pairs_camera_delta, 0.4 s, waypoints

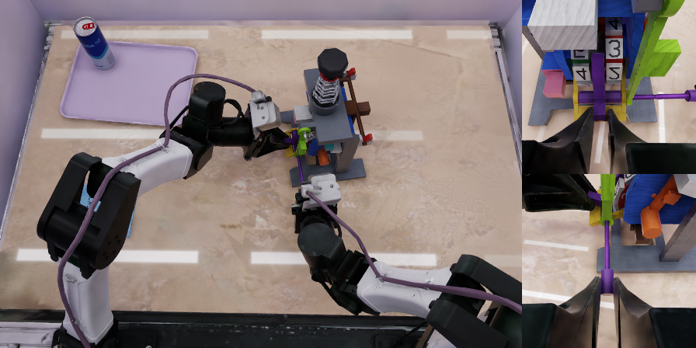R 88 36 879, -13 -79 60, 99 -13 4, 13. L 47 -70 917, 96 -2 29, 13 93 -35, 12. Camera 907, -2 -37 -93

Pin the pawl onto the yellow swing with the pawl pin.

R: position x=+0 y=-11 z=+4 rotation rx=+0.4 ry=+0.5 rz=-0.2 grip=-13 | L: position x=+0 y=+0 z=+0 rotation rx=-0.2 ry=+0.0 rz=-0.1 grip=-12
